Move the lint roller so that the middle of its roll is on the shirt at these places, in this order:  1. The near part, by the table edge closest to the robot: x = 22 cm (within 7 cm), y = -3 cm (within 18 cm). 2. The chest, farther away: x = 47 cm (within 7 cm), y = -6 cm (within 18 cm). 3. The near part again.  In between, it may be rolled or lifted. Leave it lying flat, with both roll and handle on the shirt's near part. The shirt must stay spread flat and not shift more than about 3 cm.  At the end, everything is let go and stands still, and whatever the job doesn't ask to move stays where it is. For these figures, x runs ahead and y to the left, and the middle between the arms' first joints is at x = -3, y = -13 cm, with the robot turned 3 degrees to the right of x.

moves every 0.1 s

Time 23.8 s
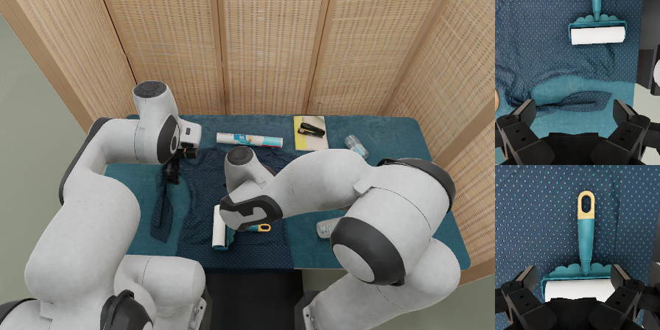C557 R495745362500600499498499400085e554607297 L449699374500600501495501400085e441613256

hold
hold
hold
hold
hold
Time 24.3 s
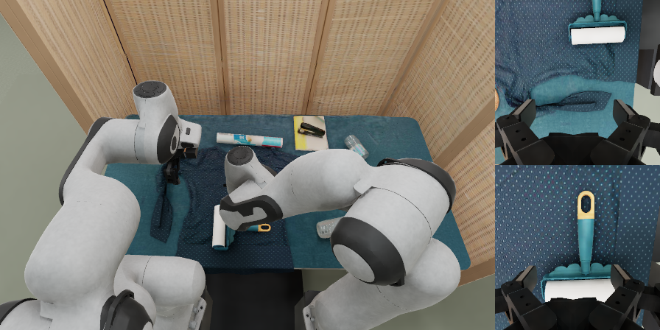C557 R495745362499600499498499400085e554607296 L449699374500600501495501400085e441613256

done
